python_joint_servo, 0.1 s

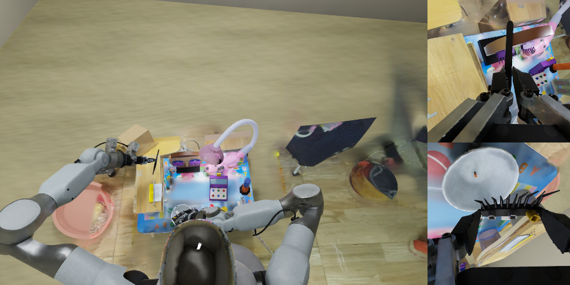R joints 1 57 -71 125 -73 8 -51, 292 132 102, 29 60 -75, -54 75 39, 68. L joints -64 -35 124 -87 -125 32 27, 543 236 205, 26 -63 -73, -32 -77 55, 9. Camera 42 -32 1288, 47 -2 -88, -7 -100 -1
right.servo_j([0.017, 1.000, -1.237, 2.178, -1.267, 0.139, -0.883])
right.gripper.move(0.068)
left.servo_j([-1.110, -0.619, 2.157, -1.511, -2.179, 0.551, 0.476])
left.gripper.move(0.009)

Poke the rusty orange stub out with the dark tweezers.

right.gripper.move(0.050)
left.servo_j([-1.142, -0.623, 2.181, -1.509, -2.203, 0.570, 0.449])
left.gripper.move(0.000)
